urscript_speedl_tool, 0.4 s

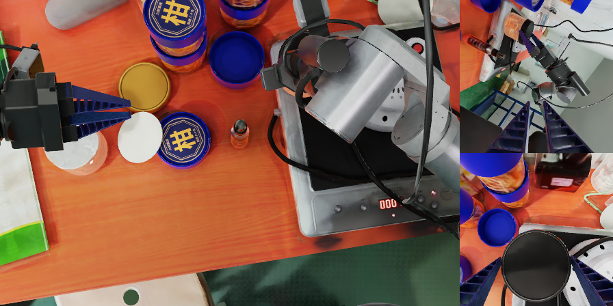R 120 899 305, -12 88 46, 97 0 25, 103. L -140 767 193, 96 22 16, 12 -87 47, 21. Camera 1026, 0 99 17, 100 0 0

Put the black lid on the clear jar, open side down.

speedl(in_tool([0.034, 0.001, -0.083, 0.00, 0.00, 0.00]), a=5) # right
rq_move(0) # right
speedl(in_tool([0.000, 0.000, 0.000, 0.00, 0.00, 0.00]), a=5) # left
rq_move(200) # left
